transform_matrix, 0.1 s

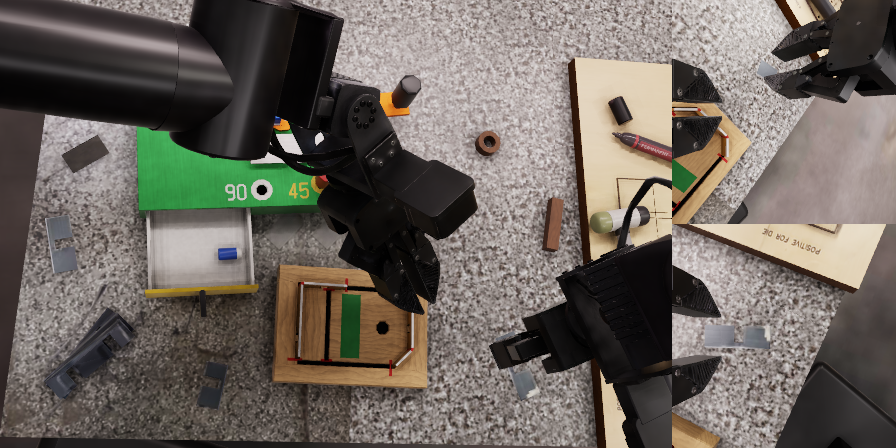R 328 -249 35, -1 0 -100, -65 76 0, 36. L 332 -120 69, -34 -62 -71, -87 49 0, 12. Camera 142 55 866, 28 -9 -96, 30 -94 18
right matrix: -0.760 -0.650 -0.006 0.328 -0.650 0.760 -0.002 -0.249 0.006 0.002 -1.000 0.035; gripper: 0.036
left matrix: -0.346 -0.873 -0.344 0.332 -0.617 0.488 -0.617 -0.120 0.707 -0.001 -0.707 0.069; gripper: 0.012

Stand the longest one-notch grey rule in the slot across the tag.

right matrix: -0.763 -0.646 -0.003 0.329 -0.646 0.763 -0.003 -0.250 0.005 0.000 -1.000 0.030; gripper: 0.035
left matrix: -0.347 -0.872 -0.345 0.332 -0.617 0.489 -0.617 -0.120 0.707 -0.001 -0.708 0.069; gripper: 0.013
